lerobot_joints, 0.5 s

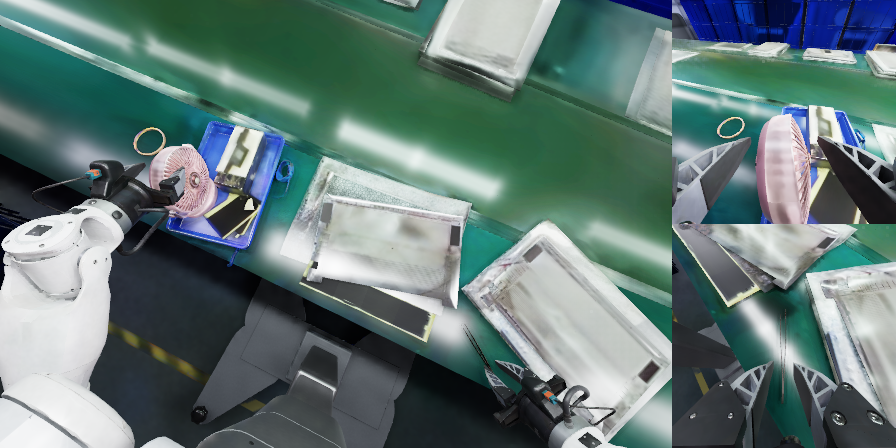R joints -133 -52 121 -115 -4 21 67, 241 -333 32, 32 42 -85, 80 -60 0, 24. L joints 129 -72 -137 -132 -38 51 -2, 308 471 178, 78 25 -57, 30 -95 0, 80. Camera 221 33 723, 24 12 -96, 42 -91 0
{"right_j1.pos": -133.4, "right_j2.pos": -52.1, "right_j3.pos": 121.3, "right_j4.pos": -114.5, "right_j5.pos": -4.0, "right_j6.pos": 21.2, "right_j7.pos": 66.5, "right_grip.pos": 30, "left_j1.pos": 129.1, "left_j2.pos": -72.3, "left_j3.pos": -136.6, "left_j4.pos": -132.0, "left_j5.pos": -38.5, "left_j6.pos": 50.6, "left_j7.pos": -2.2, "left_grip.pos": 100}

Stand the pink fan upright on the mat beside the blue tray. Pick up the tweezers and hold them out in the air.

{"right_j1.pos": -133.1, "right_j2.pos": -52.6, "right_j3.pos": 120.2, "right_j4.pos": -113.4, "right_j5.pos": -4.5, "right_j6.pos": 20.2, "right_j7.pos": 65.5, "right_grip.pos": 28, "left_j1.pos": 132.3, "left_j2.pos": -70.5, "left_j3.pos": -134.1, "left_j4.pos": -130.0, "left_j5.pos": -41.1, "left_j6.pos": 45.6, "left_j7.pos": 1.0, "left_grip.pos": 100}
